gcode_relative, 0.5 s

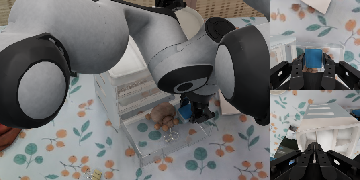R 664 -82 251, -14 34 -93, -92 -38 0, 2. L 507 -158 68, 14 7 -99, -89 -43 -16, 38. Camera -121 2 965, 61 -2 -79, -4 -100 0

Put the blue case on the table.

T1 G91 G1 X-0.5 Y0.2 Z0.8 A0.0 B0.0 C0.0 S0.4
T2 G91 G1 X-12.9 Y-6.2 Z19.5 A0.0 B0.0 C0.0 S0.2
